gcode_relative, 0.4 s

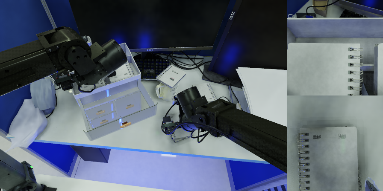R 276 -166 63, 39 11 -91, 27 -96 0, 87. L 322 167 250, 63 41 -65, 53 -85 -2, 89. Camera -37 -57 616, 62 7 -78, 12 -99 0

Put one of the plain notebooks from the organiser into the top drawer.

T1 G91 G1 X0.0 Y0.0 Z0.0 A0.0 B0.0 C0.0 S88.6
T2 G91 G1 X0.4 Y0.7 Z-0.2 A-0.4 B0.1 C0.5 S71.0
